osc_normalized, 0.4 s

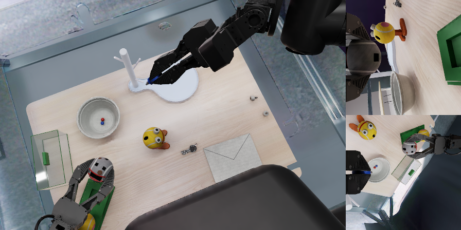R 382 -49 334, 7 74 -67, 85 31 43, 5. L 262 180 137, 61 -70 -37, 77 63 8, 56. Camera 146 8 904, 23 -10 -97, -38 -92 0

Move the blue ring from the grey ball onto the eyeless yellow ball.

[0.000, 0.000, 0.000, 0.000, 0.000, 0.000, 1.00, -0.168, 0.224, -0.192, 0.146, 0.225, 0.153, 0.25]
